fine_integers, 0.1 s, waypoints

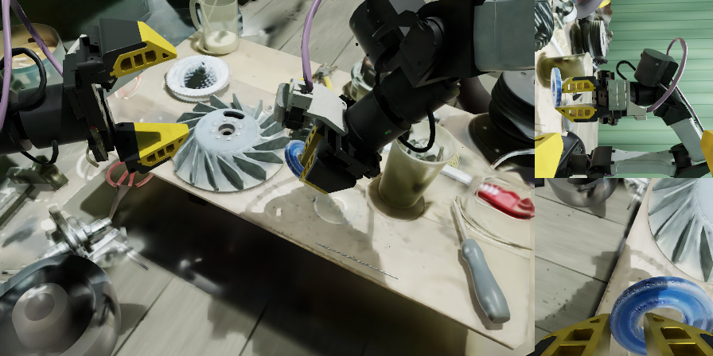R 257 -96 108, 3 57 -82, 100 -8 -1, 21. L 252 58 221, 34 -94 -1, 1 -1 100, 93. Camera -69 -40 475, 65 -1 -76, 2 -100 3
25694,-9587,10819,-19529,-18015,-5997,2120,25237,5834,22054,15619,2815,2687,9337

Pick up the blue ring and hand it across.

25603,-5588,16819,-17054,-15495,-9611,1575,25245,5827,22033,15611,2802,2662,9396
